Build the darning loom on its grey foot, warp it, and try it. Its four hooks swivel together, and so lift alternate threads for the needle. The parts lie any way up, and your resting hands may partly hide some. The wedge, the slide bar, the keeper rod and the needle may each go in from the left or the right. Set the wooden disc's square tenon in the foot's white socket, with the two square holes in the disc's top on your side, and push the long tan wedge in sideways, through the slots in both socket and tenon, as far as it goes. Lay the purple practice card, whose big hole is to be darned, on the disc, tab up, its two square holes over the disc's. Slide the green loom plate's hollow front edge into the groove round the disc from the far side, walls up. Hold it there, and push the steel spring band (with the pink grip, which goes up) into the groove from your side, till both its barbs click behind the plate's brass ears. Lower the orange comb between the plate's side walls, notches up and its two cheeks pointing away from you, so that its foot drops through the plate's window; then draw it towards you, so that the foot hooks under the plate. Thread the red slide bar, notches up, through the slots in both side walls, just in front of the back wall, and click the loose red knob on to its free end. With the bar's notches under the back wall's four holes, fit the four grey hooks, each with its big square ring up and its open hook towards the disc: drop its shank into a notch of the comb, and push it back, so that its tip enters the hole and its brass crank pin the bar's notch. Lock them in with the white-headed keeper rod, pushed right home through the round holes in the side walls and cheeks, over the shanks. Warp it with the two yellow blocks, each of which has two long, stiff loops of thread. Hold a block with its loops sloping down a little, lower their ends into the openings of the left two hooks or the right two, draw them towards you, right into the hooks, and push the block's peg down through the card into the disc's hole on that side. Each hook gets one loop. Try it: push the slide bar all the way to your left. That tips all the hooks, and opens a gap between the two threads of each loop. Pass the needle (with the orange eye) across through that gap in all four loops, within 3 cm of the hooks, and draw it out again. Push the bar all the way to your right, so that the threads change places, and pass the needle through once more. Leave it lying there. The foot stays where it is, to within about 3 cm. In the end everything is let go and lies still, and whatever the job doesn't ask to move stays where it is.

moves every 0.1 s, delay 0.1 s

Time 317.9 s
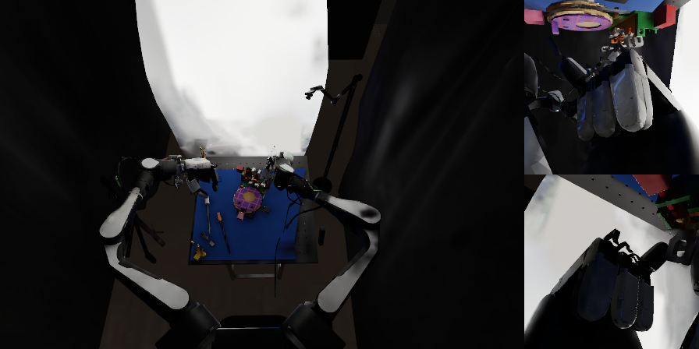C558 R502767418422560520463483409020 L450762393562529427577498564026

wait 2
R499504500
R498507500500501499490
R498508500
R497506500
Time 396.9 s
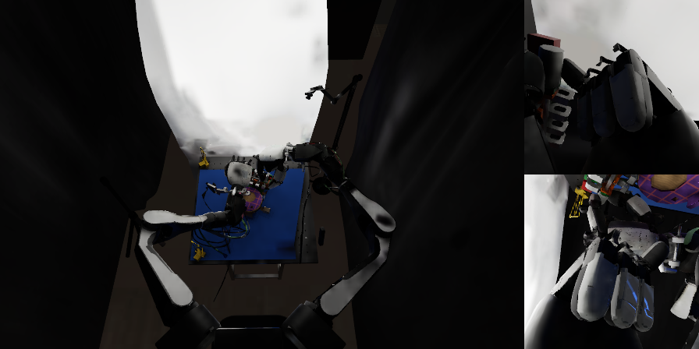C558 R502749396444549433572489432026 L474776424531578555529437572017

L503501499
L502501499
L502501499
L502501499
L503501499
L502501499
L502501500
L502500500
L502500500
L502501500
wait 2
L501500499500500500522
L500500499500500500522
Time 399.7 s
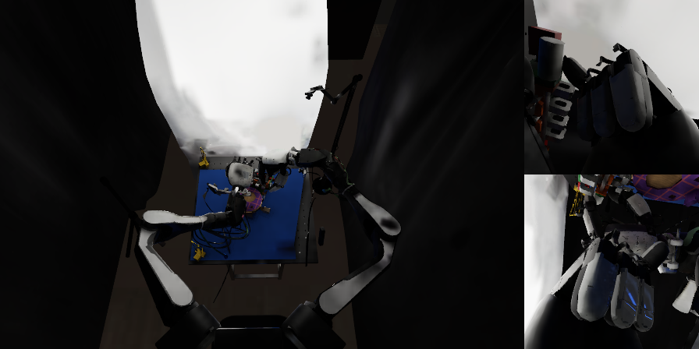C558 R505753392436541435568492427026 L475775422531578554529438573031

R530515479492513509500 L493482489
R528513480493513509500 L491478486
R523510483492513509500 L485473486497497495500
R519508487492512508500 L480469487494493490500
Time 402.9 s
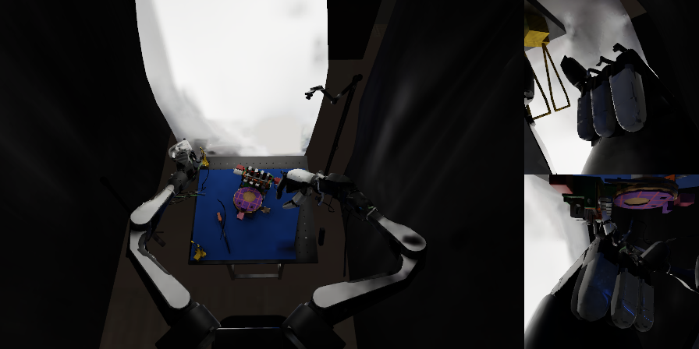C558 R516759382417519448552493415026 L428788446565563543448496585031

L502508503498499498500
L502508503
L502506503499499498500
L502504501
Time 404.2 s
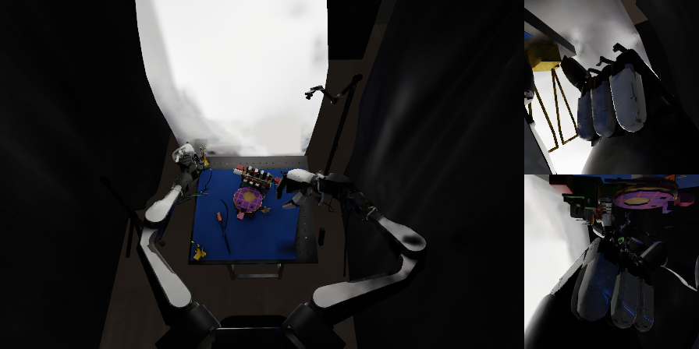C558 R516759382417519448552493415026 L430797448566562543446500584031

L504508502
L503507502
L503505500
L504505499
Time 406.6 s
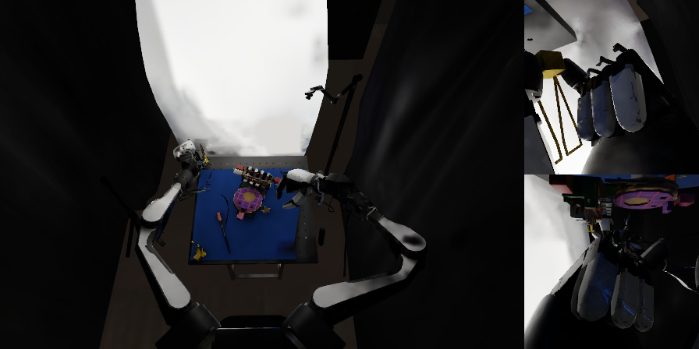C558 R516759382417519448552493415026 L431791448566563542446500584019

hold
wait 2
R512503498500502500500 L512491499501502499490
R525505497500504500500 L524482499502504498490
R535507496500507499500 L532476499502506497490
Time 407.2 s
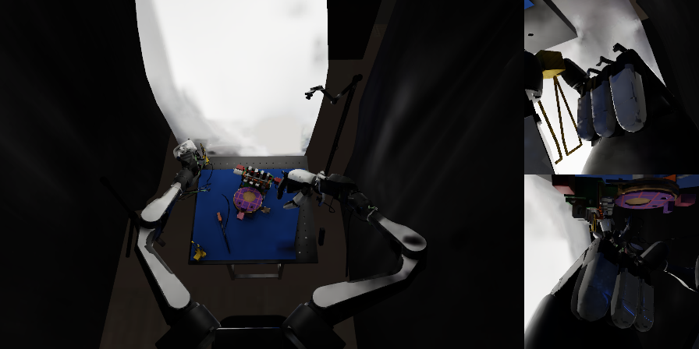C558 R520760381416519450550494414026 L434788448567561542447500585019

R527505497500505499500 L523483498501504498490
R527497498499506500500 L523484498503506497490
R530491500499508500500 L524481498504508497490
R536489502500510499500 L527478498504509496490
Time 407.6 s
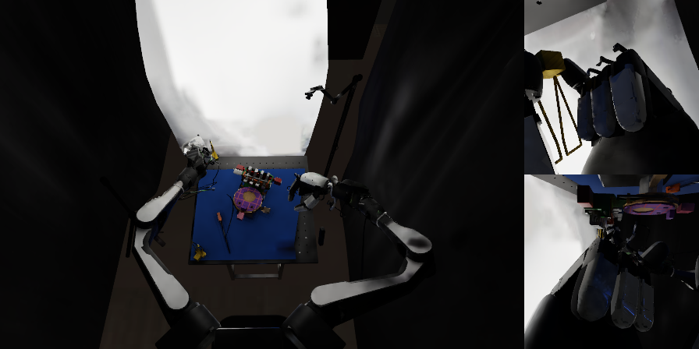C558 R530760380412519457543494410026 L445781447573557538455499589019

R528492502501508499500 L522483499503507497490
R528491502500508499500 L522484498504508498490
R531489501499509500500 L525481497505510497490
R536488503500510500500 L530478496505511496490
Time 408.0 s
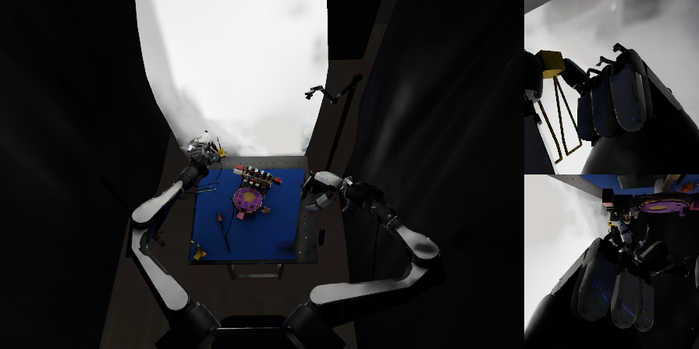C558 R541756381407519467532493405026 L454774446579552532465495594019

R528492502501507499500 L522484497503508497490
R527493502500507499500 L522484495504508497490
R532492503500510500500 L525481494505510497490
R538492504500511499500 L529478492505512497490
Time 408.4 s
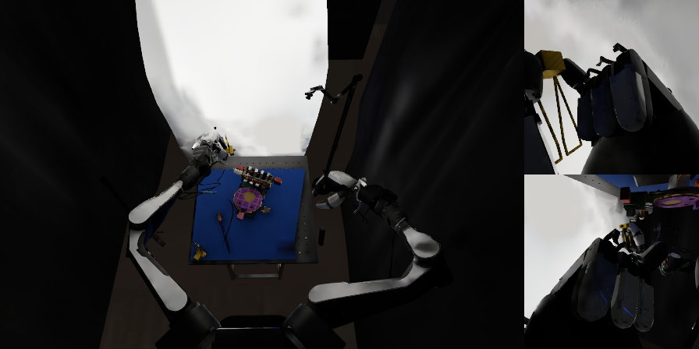C558 R551753381404517478521494402026 L464767445585547525476491597019

R527495502499507498500 L520486495503508498490
R512499500500502498500 L520486493504509498490
R503499500 L524483490505511498490
L528480488505513497490
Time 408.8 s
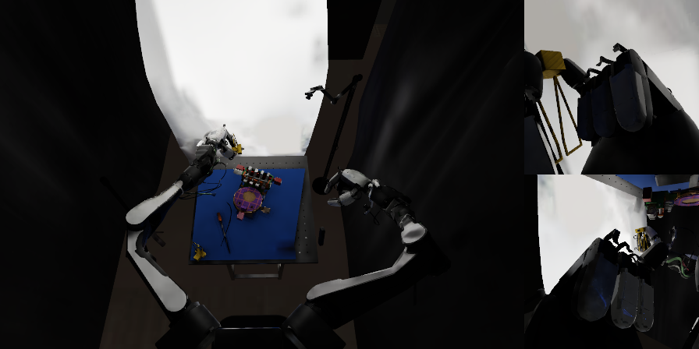C558 R558751382403519485514494401026 L472761442589543516489486598019

L530479486505513496490
L530480484505514497490
L528481484505513498490
L527481483505513497490
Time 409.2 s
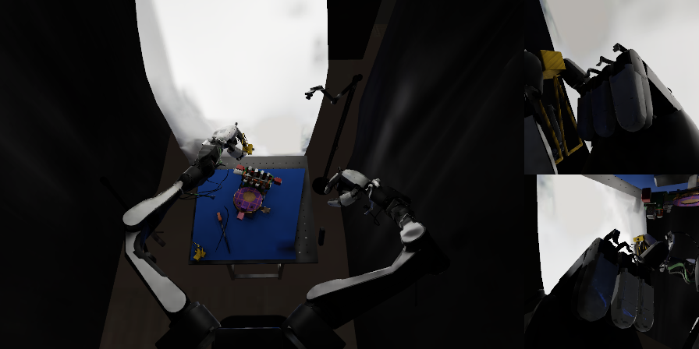C558 R558751382403519485514494401026 L484753436592539502506480598019

L527482480505514498490
L524484480505513498490
L524485479505514498490
L524486477505515499490
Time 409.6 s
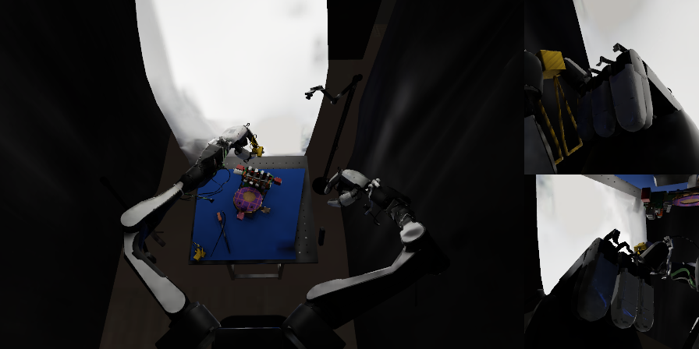C558 R558751382403519485514494401026 L494746428593536488523473594019

L522486477504513499490
L522487475504513499490
L522488473504515500490
L519489475504514500490
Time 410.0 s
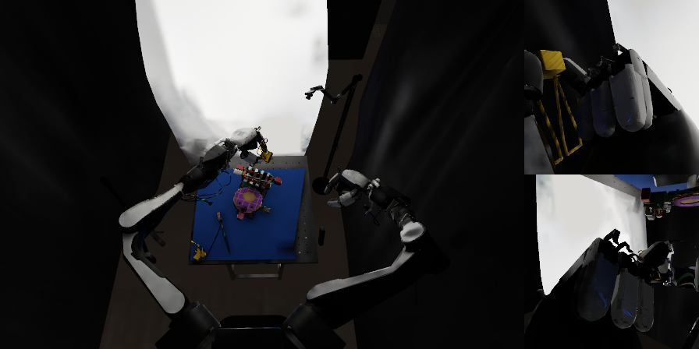C558 R558752382403519485514494401026 L502741419589536473539468586019

L518491473503514500490
L518492470503515500490
L516493473503513501490
L515494471503514501490
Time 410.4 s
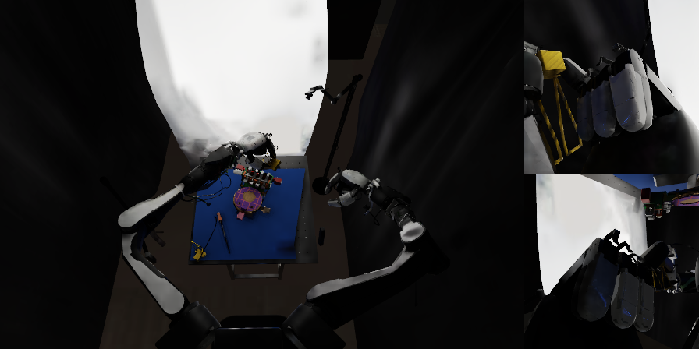C558 R558752382403519485514494401026 L508738408583537458555464576019

L515495468504516502490
L513497471503513502490
L511498471502513503490
L511500466502516504490
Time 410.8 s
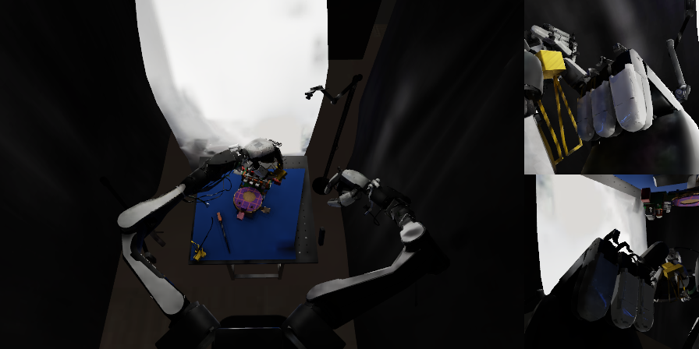C558 R558752382403519485514494401026 L513737397573541445568464563019

L509500472503513503490
L508502470502514503490
L507504466502516505490
L505504473502513504490
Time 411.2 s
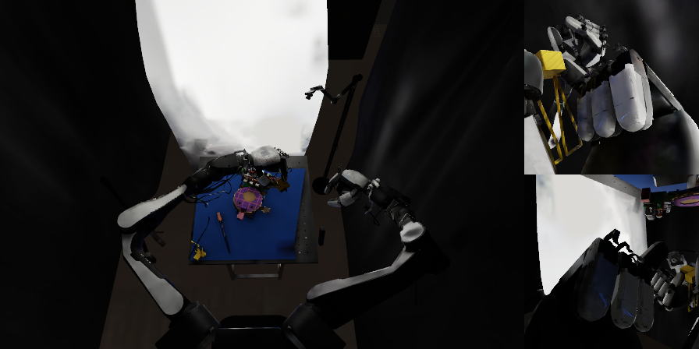C558 R558752382403519485514494401026 L515738386558547434581466548019

L504505472502513505490
L501509467502515507490
L501506475501512505490
L500508474501513507490
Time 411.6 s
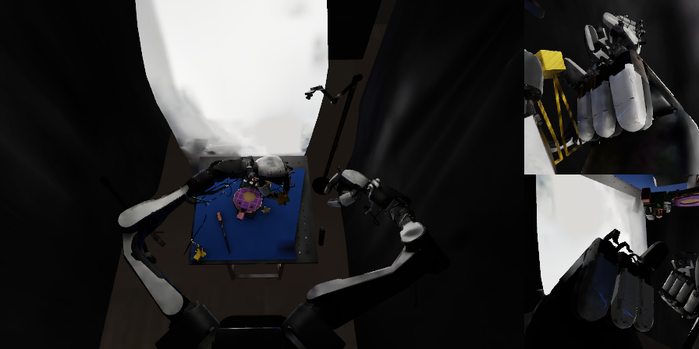C558 R558752382403519485514494401026 L515740374542553426591471531019

L497512471502515510490
L493516468502517512490
L491517467502518513490
L488518472502516514490
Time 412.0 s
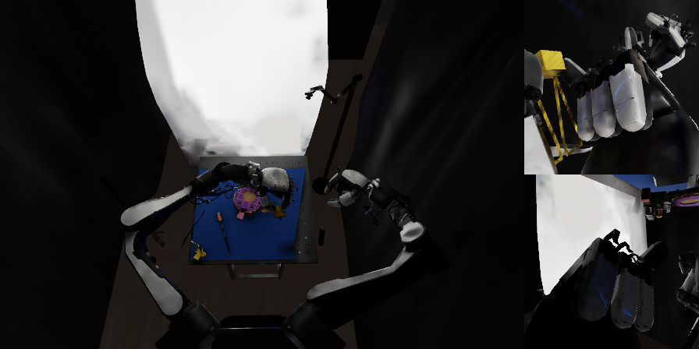C558 R558752382403519485514494401026 L511746364518560422598486512019

L487518476502515514490
L485519480503514515490
L483519482503513517490
L482518486503511518490
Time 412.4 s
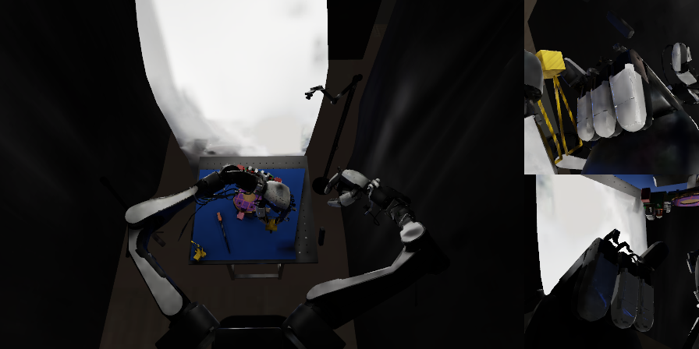C558 R558752382403519485514494401026 L504754357491564424600507494019

L482517489503511518490
L482516494504510518490
L481515497504508519490
L481514501505506519490
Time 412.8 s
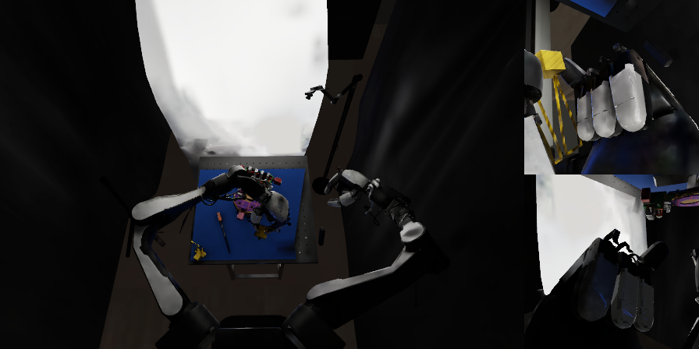C558 R558752382403519485514494401026 L496760355466563430593533484019

L482513503506505519490
L484511505506504519490
L486509507506503518490
L493505504504503511490
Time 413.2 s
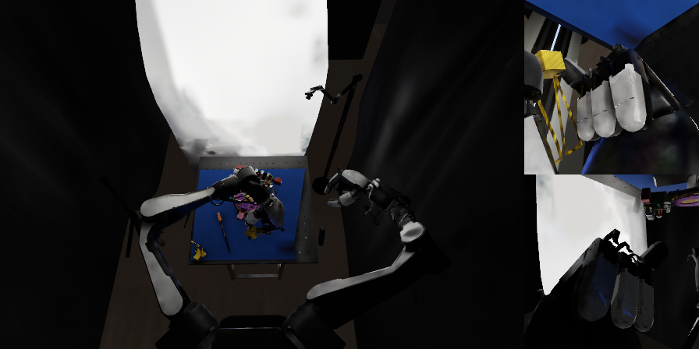C558 R558752382403519485514494401026 L489765358447558438581557485019

L495504504504502510490
L494504506505500511490
L494504507506500511490
L496503503503500507490
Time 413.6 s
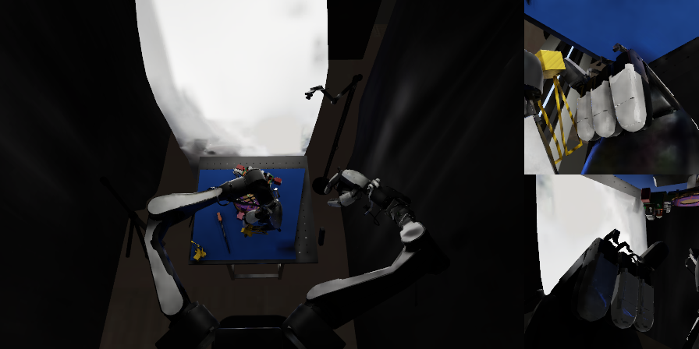C558 R558752382403519485514494401026 L487766360440555442572568489019

L498502503503500506490
L498502505504500507490
L498502506505500508490
L498502505505499508490
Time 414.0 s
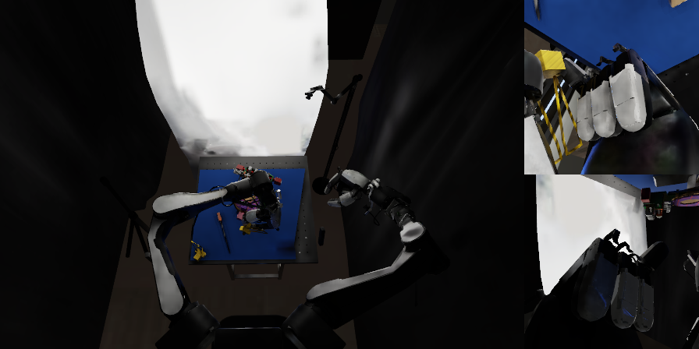C558 R558752382403519485514494401026 L485767362436553444566575494019

L499502504504500507490
L500501502501501504490
hold
hold
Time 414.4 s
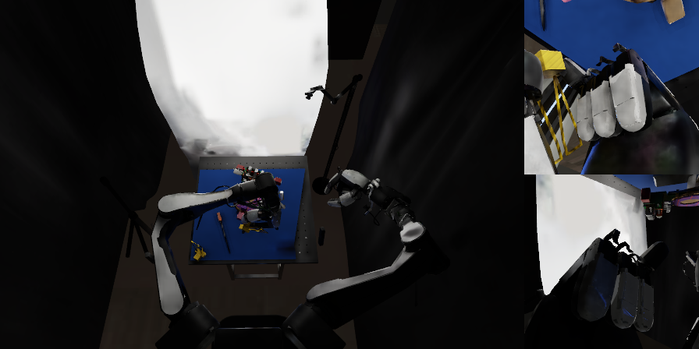C558 R558752382403519485514494401026 L485767364433551446562579497019

hold
hold
L500502506505498506490
L499502512511496512490
L504503515514496513490
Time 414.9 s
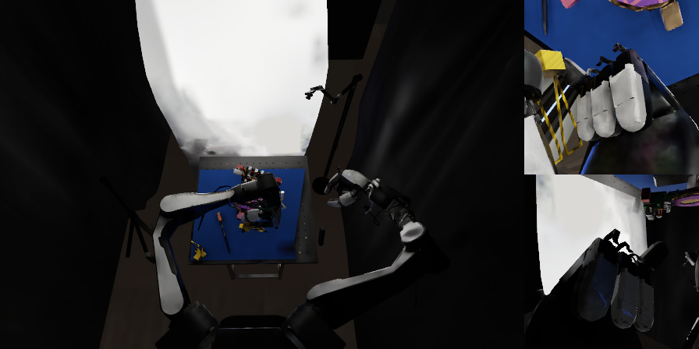C558 R558752382403519485514494401026 L484767366431550447555583506019

L509503513514497513490
L514503512515497511490
L517503511516496510490
L522505510518497508490
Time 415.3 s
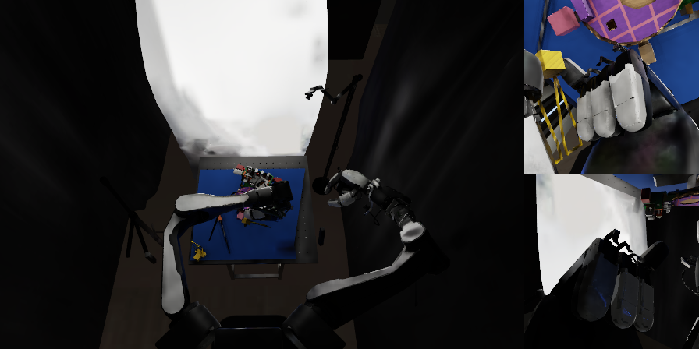C558 R558752382403519485514494401026 L488768372427550453541587529019

L525507509518497507490
L530510506518498505490
L533511505519498504490
L537513503518500502490
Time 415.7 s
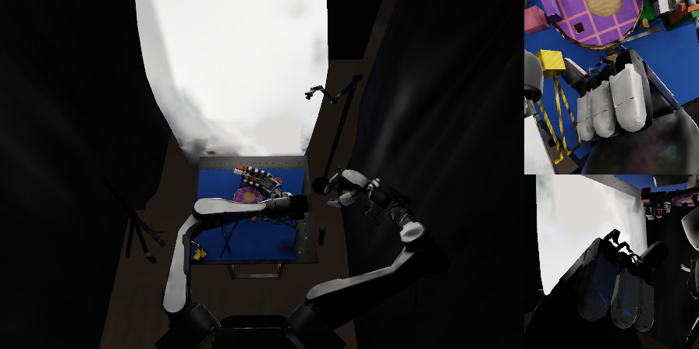C558 R558752382403519485514494401027 L497771376426557463533577554019

L539515500517501500490
L530512498511502499490
L529513496510503499490
L532515497512503498490
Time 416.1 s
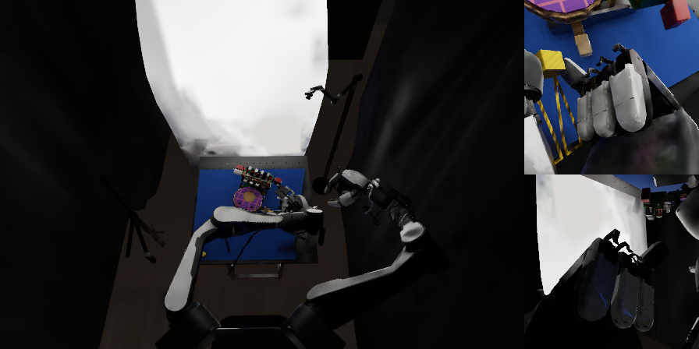C558 R558752382403519485514494401027 L509776376427564475534565568019

L532516497512504497490
L523512494506503498490
L516512494503503499490
L514513497504502498490
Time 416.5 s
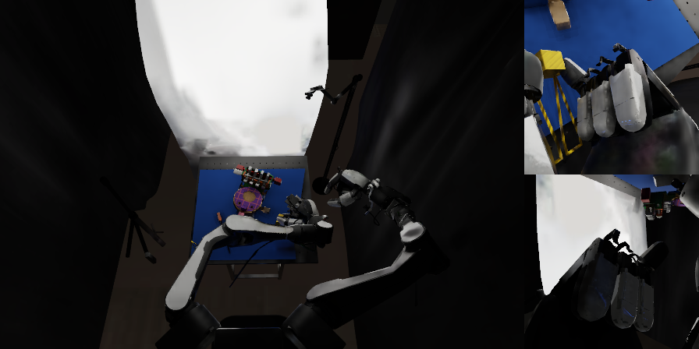C558 R558752382403519485514494401027 L518782375428568485538556573019

L513513498504502498490
L511512497503503499490
L510509497502503499490
L508507498
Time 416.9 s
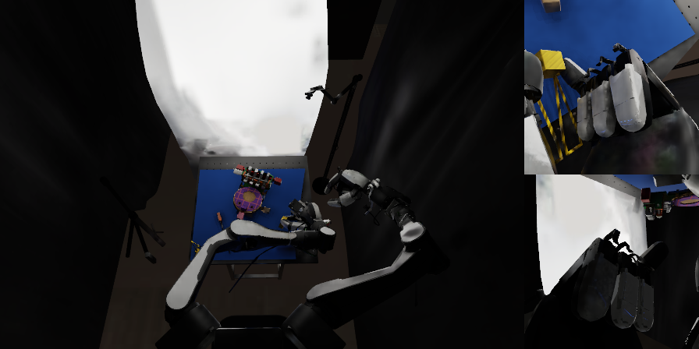C558 R558752382403519485514494401027 L521786374429570490541552575019

L506506499502501499490
L506506500503501499490
L506506499
L506507498501501500490
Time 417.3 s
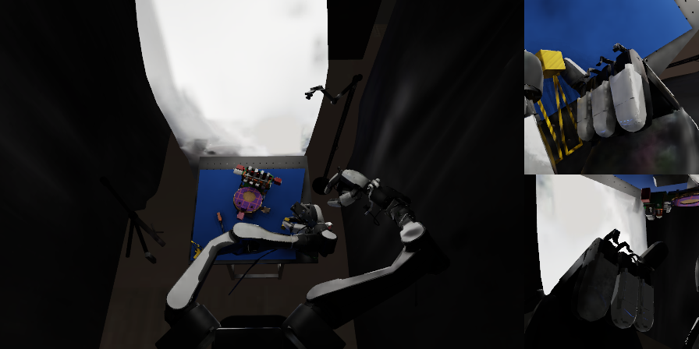C558 R558752382403519485514494401027 L523788374430571492542550576019

L504504499
L503501500
hold
hold
